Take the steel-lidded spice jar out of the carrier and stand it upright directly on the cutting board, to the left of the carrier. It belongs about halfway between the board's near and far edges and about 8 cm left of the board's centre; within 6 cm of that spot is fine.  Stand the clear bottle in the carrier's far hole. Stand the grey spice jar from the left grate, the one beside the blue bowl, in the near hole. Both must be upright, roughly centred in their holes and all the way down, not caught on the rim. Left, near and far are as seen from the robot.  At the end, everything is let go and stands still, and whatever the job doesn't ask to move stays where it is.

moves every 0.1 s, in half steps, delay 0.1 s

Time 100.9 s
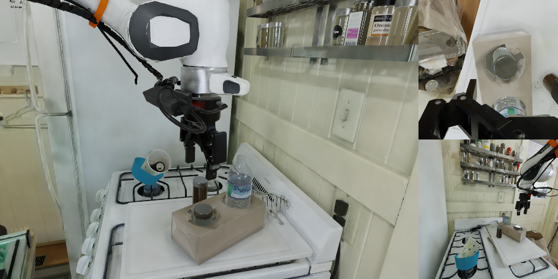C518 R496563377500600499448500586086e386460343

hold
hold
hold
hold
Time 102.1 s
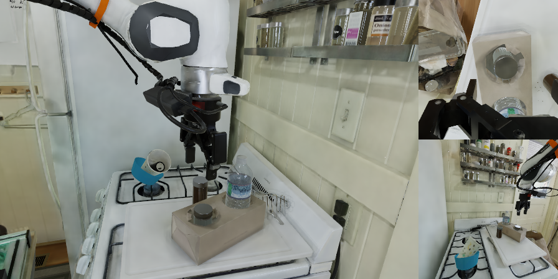C518 R496563377500600499448500586086e386460343

done
